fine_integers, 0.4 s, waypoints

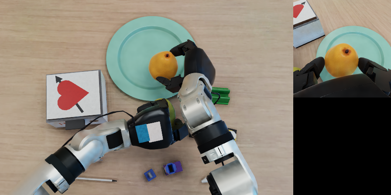R 402 -31 90, 29 68 -68, 90 -43 -4, 63, tips -11 43 136, -13 116 130, -46 39 61. L 270 -20 71, 46 -25 -85, -18 -97 19, 49, tips 5 55 126, 6 113 132, 44 45 57. Camera 145 10 728, 27 1 -96, -1 -100 -2
40227,-3094,9011,-21414,-13232,-9057,6267,-1106,4280,13563,-1323,11605,13000,-4626,3932,6076,27030,-1988,7104,28152,-1884,7169,4905,549,5525,12576,585,11275,13226,4402,4535,5718

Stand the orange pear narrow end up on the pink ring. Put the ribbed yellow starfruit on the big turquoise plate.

35191,-9285,9482,-18924,-17049,-7125,4183,-1106,4279,13562,-1327,11623,13000,-4626,3932,6076,33275,1942,7347,28609,4420,8069,3576,554,5506,12577,592,11308,13230,4402,4535,5718
